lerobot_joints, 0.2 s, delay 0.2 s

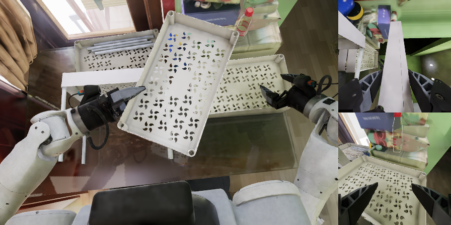R joints -108 -69 138 -113 -6 38 73, 354 -399 156, 74 33 -59, 39 -92 -1, 80. L joints 101 -29 -80 -130 -142 32 1, 312 21 317, 32 -95 2, -3 1 100, 49. Camera 96 -49 892, 27 1 -96, -11 -99 -4
{"right_j1.pos": -108.3, "right_j2.pos": -68.6, "right_j3.pos": 137.7, "right_j4.pos": -113.5, "right_j5.pos": -6.0, "right_j6.pos": 37.9, "right_j7.pos": 73.2, "right_grip.pos": 100, "left_j1.pos": 101.1, "left_j2.pos": -29.1, "left_j3.pos": -79.6, "left_j4.pos": -130.4, "left_j5.pos": -142.4, "left_j6.pos": 32.2, "left_j7.pos": 1.2, "left_grip.pos": 62}

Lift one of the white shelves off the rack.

{"right_j1.pos": -108.3, "right_j2.pos": -68.6, "right_j3.pos": 137.7, "right_j4.pos": -113.5, "right_j5.pos": -6.0, "right_j6.pos": 37.9, "right_j7.pos": 73.2, "right_grip.pos": 100, "left_j1.pos": 99.1, "left_j2.pos": -28.9, "left_j3.pos": -77.6, "left_j4.pos": -130.2, "left_j5.pos": -144.5, "left_j6.pos": 33.2, "left_j7.pos": 3.4, "left_grip.pos": 8}
